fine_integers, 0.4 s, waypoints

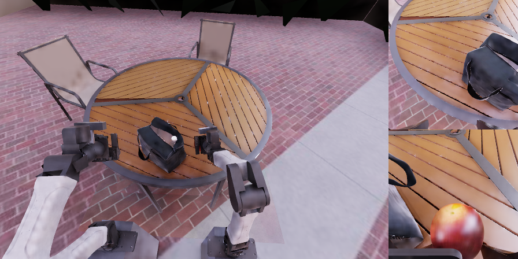R 454 -122 117, 74 28 -61, 31 -95 -6, 72. L 276 280 307, 76 7 -65, 10 -100 0, 74. Camera -56 -70 883, 65 0 -76, 5 -100 3
45397,-12218,11667,-26291,-3700,-12796,7194,27614,27951,30654,-28162,-1344,-12932,7400

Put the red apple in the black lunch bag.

47193,-10180,21364,-25230,-2864,-13700,3063,27623,27940,30671,-28151,-1356,-12963,7400
